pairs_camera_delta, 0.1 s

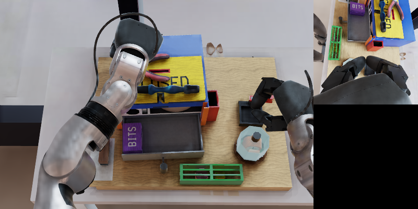R 190 10 783, -55 17 82, 0 -98 20, 0, tips -10 74 122, -9 82 120, -47 34 57. L -32 -85 839, 5 41 91, 46 -82 34, 16, tips 23 65 119, 27 87 123, 51 33 44. Camera 892, -1 -45 -89

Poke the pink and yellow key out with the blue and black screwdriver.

R: position x=-18 y=-6 z=+13 rotation rx=-3.2 ry=+4.3 rz=-1.1 grip=+21 thumb thumb_x=+0 thumb_y=-4 thumb_z=+1 index index_x=-1 index_y=+3 index_z=+1 | L: position x=+0 y=+0 z=+0 rotation rx=+0.1 ry=-0.1 rz=+0.0 grip=+6 index index_x=+0 index_y=-1 index_z=+0 middle middle_x=+0 middle_y=+0 middle_z=+0
